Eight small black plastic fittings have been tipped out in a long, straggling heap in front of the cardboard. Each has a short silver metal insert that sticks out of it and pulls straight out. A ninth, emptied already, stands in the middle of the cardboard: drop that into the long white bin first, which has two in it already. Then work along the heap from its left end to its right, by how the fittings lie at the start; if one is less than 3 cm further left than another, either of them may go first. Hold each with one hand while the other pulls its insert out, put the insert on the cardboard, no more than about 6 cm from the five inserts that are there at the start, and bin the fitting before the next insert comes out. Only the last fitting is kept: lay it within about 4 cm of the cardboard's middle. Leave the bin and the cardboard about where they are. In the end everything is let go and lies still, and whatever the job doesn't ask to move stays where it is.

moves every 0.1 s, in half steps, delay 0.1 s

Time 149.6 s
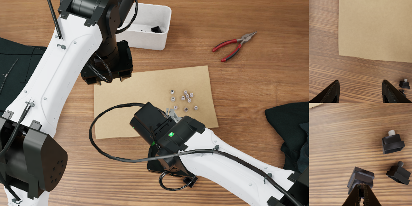C565 R505707309493598517598509485007 L473680348499600503598500519045

R497470530550474490494
R497470532552476490494
R498470536553476488494
R498468536553476486494
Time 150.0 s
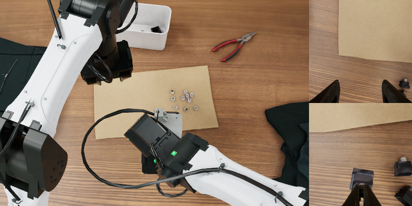C565 R500704315488591540599512501007 L473680348499600503598500519045

R498470536553478484494
R500472534553480482494
R500472534553482480494
R499472532553482478494
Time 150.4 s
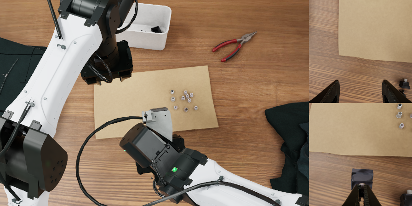C565 R496701321484577561598508516007 L473680348499600503598500519045

R499474532555484477494
R501482532553486474494
R505494530551490468494
R505502528548492464494
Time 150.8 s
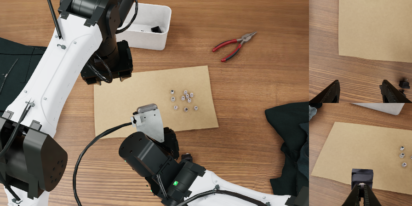C565 R491696328478556580596500527007 L473680348499600503598500519045

R503504526548494464494
R503502526546494464494
R503504524546496462494 L512508497
R501506524546498460494 L526516495500500502500
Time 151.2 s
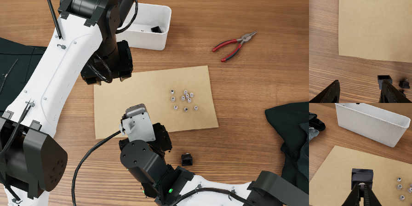C565 R487693334477532592595485529007 L473680348499600503598500519045

R503510520538502460494 L534528492
R505514514526504463494 L532536491
R504506510521504471494 L521540487496496504500
R500494510519502481494 L513536487496494506500
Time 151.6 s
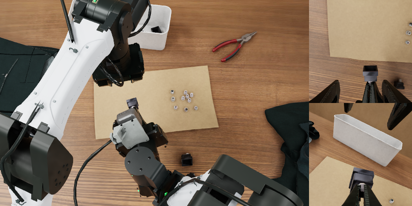C565 R485695338478515596591466526007 L479682348500600506599499517045

R500492510513502487494 L508530490496494506500
R497490512510504492494 L500528492496494506500
R493484516508504496494 L496532494496496506500
R489480519508504500494 L494534494496496506500
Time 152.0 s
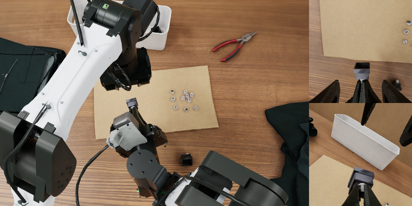C565 R484696339478512597587458525007 L482685347500600505598499518045

R489478521508504502494 L496534492496496506500
R491480520508504502494 L496532492496496506500
R497480516508504504494 L494524492496498506500
R501480514506504504494 L490518492496498506500
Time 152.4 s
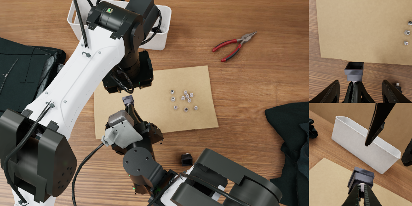C565 R482695341478510597587456524007 L483688347500600505598499518045

R503482512504504504494 L490516494498498506500
R502482510504504504494 L490516494496498506500
R500482510504504504494 L490516492496498506500
R500482510504504504494 L490514494498498506500
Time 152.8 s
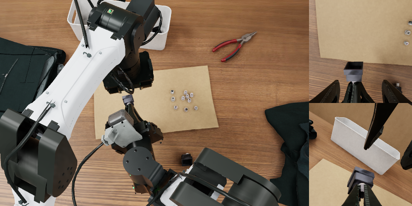C565 R482695341478510597587456524007 L483688347500600505598499518045

R502484508504504504494 L490514494498498506500
R504490506 L494506498
R502492504
R502494502
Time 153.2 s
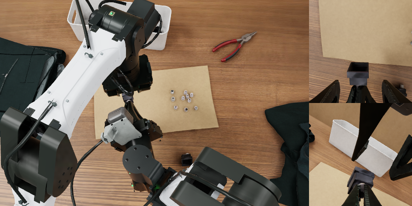C565 R483694342480508598587457522007 L482690346497600503598502519045

hold
hold
hold
hold
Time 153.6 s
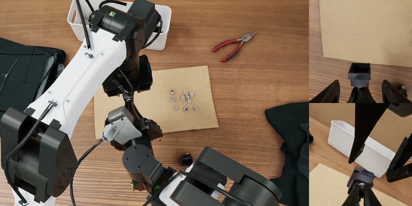C565 R483693342480508598588457521007 L482691346497600504598503519045

L498506502
L498514502
L496514500
L496510500
L496508502
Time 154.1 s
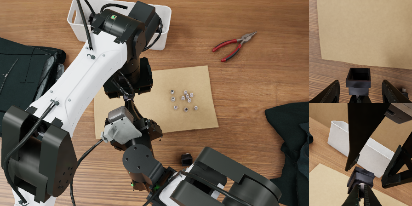C565 R483693342480508598588457521007 L482694346496600503598503519045

L496510502
L496506500
L496506500
L496506502
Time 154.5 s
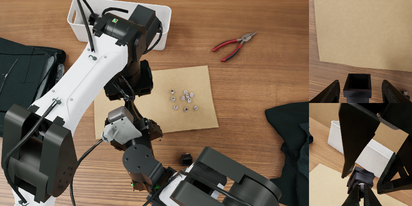C565 R483693342480508598588457521007 L482697346496600503598503519045

L496502502
L496496500
L496494502
L496494502
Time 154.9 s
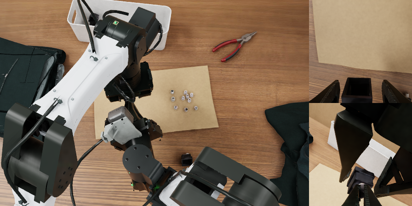C565 R483693342480508598588457521007 L482698346496600503598503519045

L496492502
L496492502
L498492500
L498492502
L498492502
L500490502
L500490502
L500490502
L500492502
L500492502
L500494502
